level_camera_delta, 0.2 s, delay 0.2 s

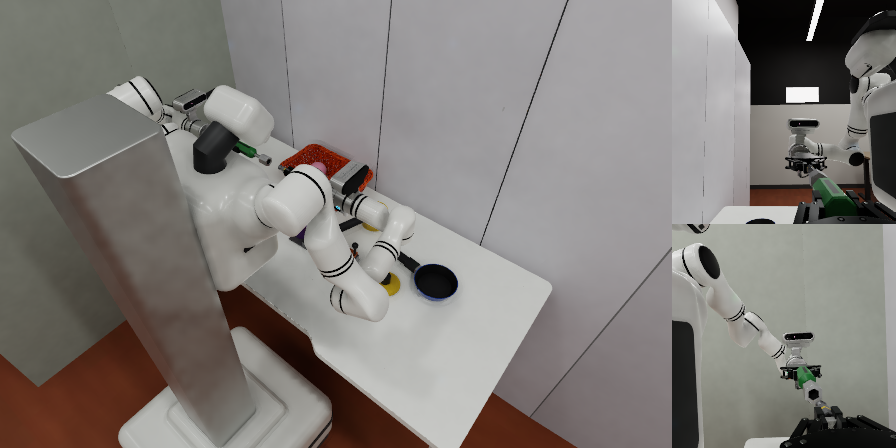R -118 705 872, -80 0 60, 60 0 80, 11. L -261 704 981, 79 -11 -61, -61 1 -79, 28. Camera 1027, 0 72 70, 100 0 0

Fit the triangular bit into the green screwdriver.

R471500516501499503489 L500500500500500500473
